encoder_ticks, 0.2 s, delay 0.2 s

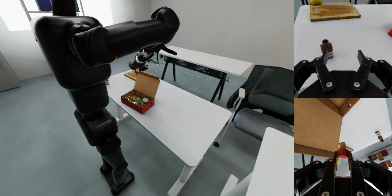R joints 97 -13 -18 88 -56 15 -9, 379 80 257, 28 62 -74, -79 58 19, 23. L joints 13 61 -25 -69 -88 -48 24, 233 453 104, 84 -22 -50, -22 -97 7, 72. Camera -128 -590 602, 55 60 -58, 74 -67 1
3150,1902,1843,3046,1412,2218,1945,23,2198,2738,1759,1263,1044,1501,2316,72

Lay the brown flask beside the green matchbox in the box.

3150,1902,1843,3046,1412,2218,1945,0,2222,2713,1712,1352,1012,1540,2364,72
